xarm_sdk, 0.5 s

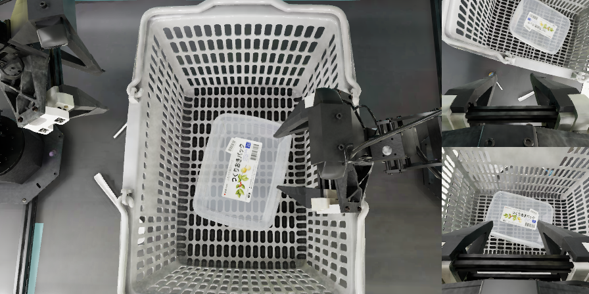R -50 -70 264, 1 73 -68, 100 4 6, 66. L 35 188 309, 5 -50 -87, -96 -25 9, 54. Camera -163 -14 793, 24 6 -97, 3 -100 -5
right.set_servo_cartesian([-49.9, -70.2, 264.5, 175.0, -46.9, 96.2])
right.set_gripper_position(845)
left.set_servo_cartesian([35.0, 187.7, 308.6, 174.1, -29.3, -72.4])
left.set_gripper_position(696)

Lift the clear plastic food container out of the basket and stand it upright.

right.set_servo_cartesian([-69.5, -43.2, 242.7, 170.6, -38.2, 96.8])
left.set_servo_cartesian([30.0, 125.5, 311.5, 174.5, -26.9, -77.8])
left.set_gripper_position(759)
